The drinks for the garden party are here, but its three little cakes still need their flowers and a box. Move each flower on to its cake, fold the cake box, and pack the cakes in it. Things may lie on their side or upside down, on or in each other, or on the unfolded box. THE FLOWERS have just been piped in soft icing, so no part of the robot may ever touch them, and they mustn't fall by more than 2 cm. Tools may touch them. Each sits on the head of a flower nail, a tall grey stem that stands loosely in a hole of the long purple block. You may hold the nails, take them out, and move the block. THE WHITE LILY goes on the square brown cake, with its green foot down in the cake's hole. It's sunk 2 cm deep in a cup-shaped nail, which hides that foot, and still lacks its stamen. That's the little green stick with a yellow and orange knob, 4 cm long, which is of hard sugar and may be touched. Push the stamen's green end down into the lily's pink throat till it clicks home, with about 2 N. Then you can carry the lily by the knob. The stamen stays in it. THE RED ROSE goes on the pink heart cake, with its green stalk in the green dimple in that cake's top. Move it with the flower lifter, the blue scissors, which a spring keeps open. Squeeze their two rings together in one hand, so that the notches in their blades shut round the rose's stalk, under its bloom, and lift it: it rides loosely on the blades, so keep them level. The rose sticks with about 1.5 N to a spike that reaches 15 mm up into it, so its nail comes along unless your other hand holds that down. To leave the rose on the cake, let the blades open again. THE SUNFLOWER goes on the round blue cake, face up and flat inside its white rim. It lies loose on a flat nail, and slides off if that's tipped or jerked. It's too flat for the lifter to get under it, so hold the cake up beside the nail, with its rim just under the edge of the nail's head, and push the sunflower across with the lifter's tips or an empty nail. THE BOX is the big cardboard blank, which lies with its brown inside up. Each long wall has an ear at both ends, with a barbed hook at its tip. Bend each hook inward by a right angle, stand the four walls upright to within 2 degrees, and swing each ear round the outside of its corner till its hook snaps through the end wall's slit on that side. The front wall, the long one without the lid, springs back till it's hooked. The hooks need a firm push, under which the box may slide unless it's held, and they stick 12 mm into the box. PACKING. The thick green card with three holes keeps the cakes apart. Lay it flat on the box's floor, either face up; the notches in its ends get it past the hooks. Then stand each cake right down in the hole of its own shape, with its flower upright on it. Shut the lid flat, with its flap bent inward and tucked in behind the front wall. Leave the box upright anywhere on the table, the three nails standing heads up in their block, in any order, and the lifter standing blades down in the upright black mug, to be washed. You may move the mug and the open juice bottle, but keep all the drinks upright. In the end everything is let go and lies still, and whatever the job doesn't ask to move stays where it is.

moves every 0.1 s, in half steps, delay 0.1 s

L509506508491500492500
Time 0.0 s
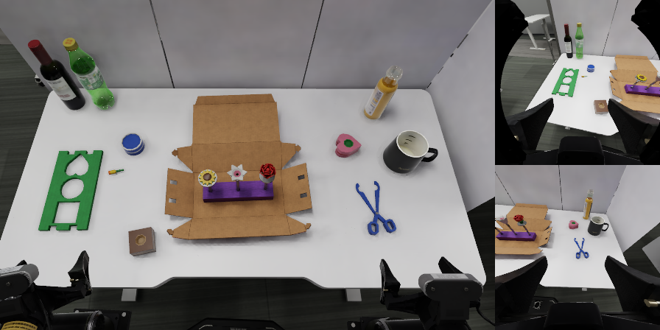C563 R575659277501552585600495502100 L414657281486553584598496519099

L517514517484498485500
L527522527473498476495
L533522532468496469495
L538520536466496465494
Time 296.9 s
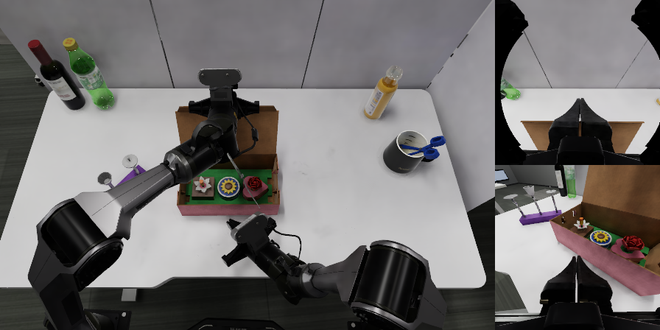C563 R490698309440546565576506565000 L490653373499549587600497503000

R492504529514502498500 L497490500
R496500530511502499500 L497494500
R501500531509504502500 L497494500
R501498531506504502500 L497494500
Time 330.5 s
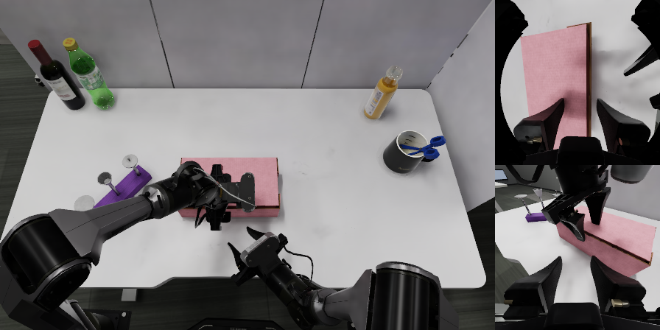C563 R497694299441543568576502565049 L487695321521595524504524403057

L489520501497498503488
L487522500496498505489
L487522497496498505493
L485522496495498506500
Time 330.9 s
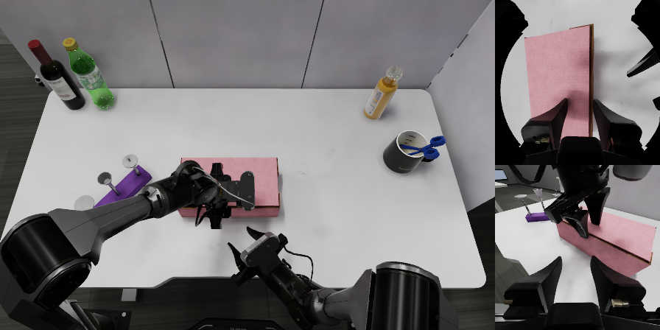C563 R497694299441543568576502565049 L488695322522594525504525403045

L487524494495498506500
L485524496495498506500
L485522496495498506500
L485522496495498506500
L485524496495498506500
L485516496495498506500
L484508495495498506500
L484500495495498506507
L487492497496498505508
L488474498497498503507
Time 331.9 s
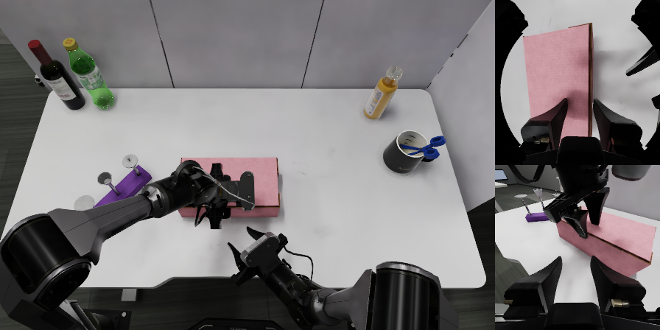C563 R497694299441543568576502565049 L486695321519595523504523403050

L493456502
L495430503502498501506
L493412502500498500505
L494418501499500502505
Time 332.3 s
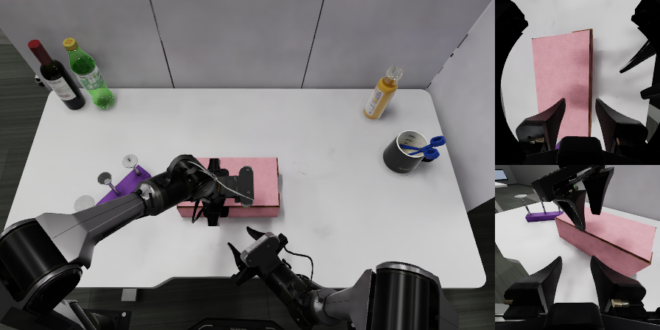C563 R497694299441543568576502565049 L486685322519595524505524403057

L494430498
L494462498
L494484498
L496498499
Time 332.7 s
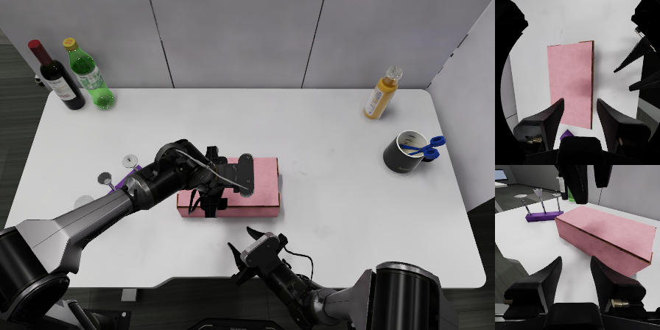C563 R497694299441543568576502565049 L486676322519595524504523403059

hold
hold
hold
hold
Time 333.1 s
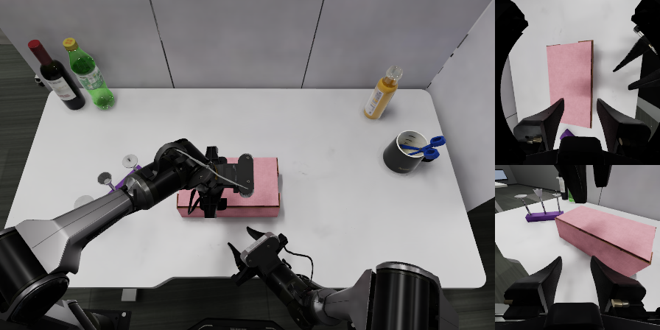C563 R497694299441543568576502565049 L486676321519595523504523403059

hold
hold
hold
hold
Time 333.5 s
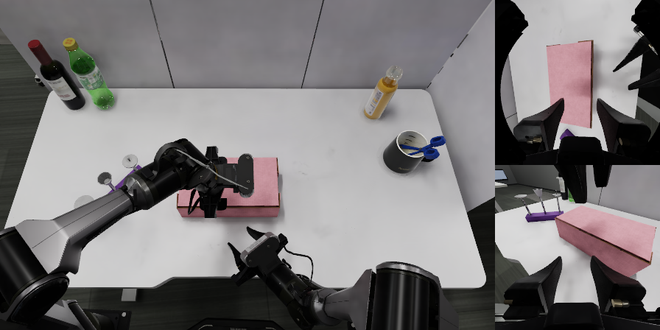C563 R497694299441543568576502565049 L486676321519595523504523403059

hold
hold
hold
hold
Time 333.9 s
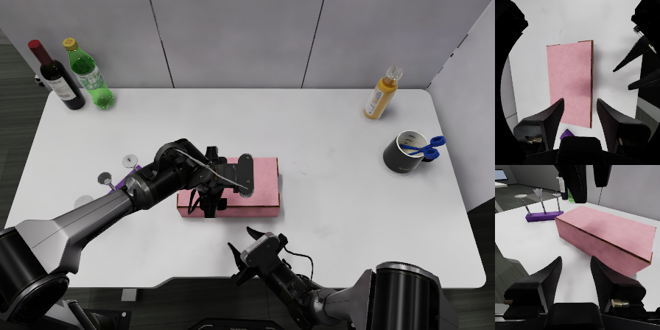C563 R497694299441543568576502565049 L486676321519595523504523403059

hold
hold
hold
hold
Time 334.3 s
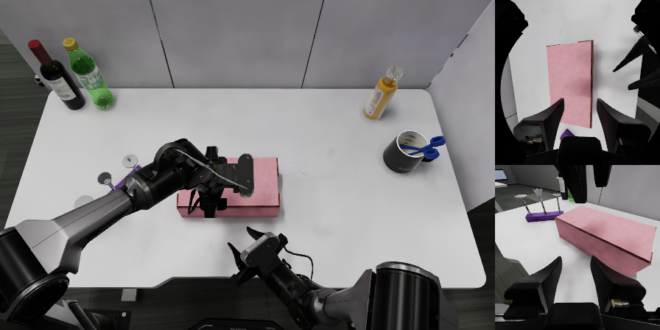C563 R497694299441543568576502565049 L486676321519595523504523403059

done
